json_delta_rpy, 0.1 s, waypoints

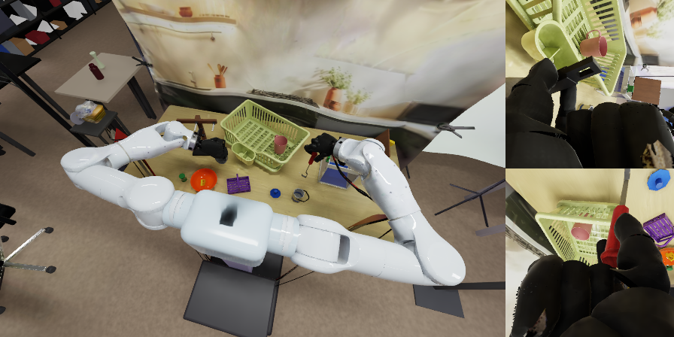R 392 -223 337, -19 33 -92, -87 -50 0, 15, tips 19 -127 204, 13 -160 187, -4 -126 111, 10 -126 101, 20 -115 89. L 406 193 248, 53 -8 -84, -15 -99 0, 15, tips 16 142 194, 19 162 183, -1 135 104, 16 126 89, 28 121 85. Camera -138 -92 1042, 50 12 -86, 24 -97 0

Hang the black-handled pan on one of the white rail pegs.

{"right": {"position": {"x": 0.1, "y": -0.3, "z": -0.2}, "rotation": {"roll": 0.1, "pitch": 0.0, "yaw": -0.1}, "grip": 0.00, "thumb": {"thumb_x": -0.4, "thumb_y": -0.8, "thumb_z": -0.1}, "index": {"index_x": -0.1, "index_y": -0.2, "index_z": 0.1}, "middle": {"middle_x": -0.1, "middle_y": 0.0, "middle_z": 0.0}}, "left": {"position": {"x": 13.4, "y": 34.5, "z": -6.1}, "rotation": {"roll": -0.5, "pitch": -0.1, "yaw": 4.8}, "grip": 0.00, "thumb": {"thumb_x": 0.0, "thumb_y": 0.2, "thumb_z": -0.1}}}
